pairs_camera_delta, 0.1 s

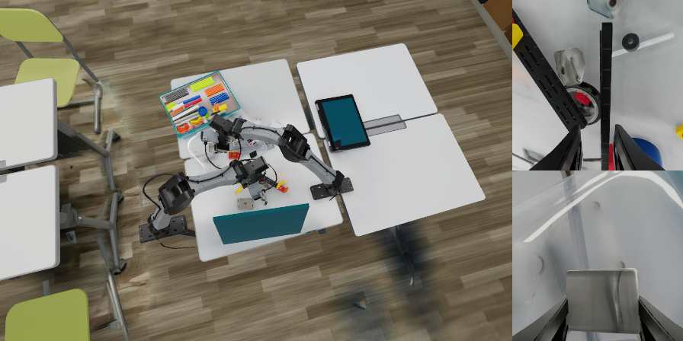R -201 -115 1206, -54 31 78, -7 -94 32, 52. L -2 42 1151, 26 15 95, -88 44 17, 27. Camera 1160, 2 -29 -96

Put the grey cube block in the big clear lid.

R: position x=+4 y=+1 z=+2 rotation rx=-0.3 ry=+0.6 rz=-0.2 grip=-5 | L: position x=-6 y=-3 z=+11 rotation rx=+0.2 ry=-2.0 rz=-1.1 grip=-1
